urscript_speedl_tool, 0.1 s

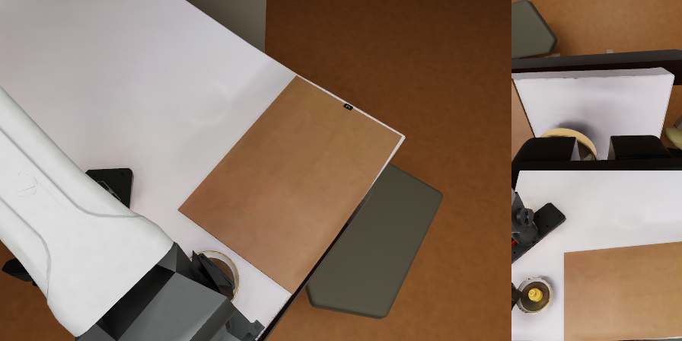R -79 494 79, 5 99 10, -68 10 -73, 4. Camera 536, 0 89 45, 100 -1 0

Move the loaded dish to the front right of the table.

speedl(in_tool([-0.013, 0.070, 0.062, 0.02, -0.03, 0.19]), a=5)
rq_move(255)
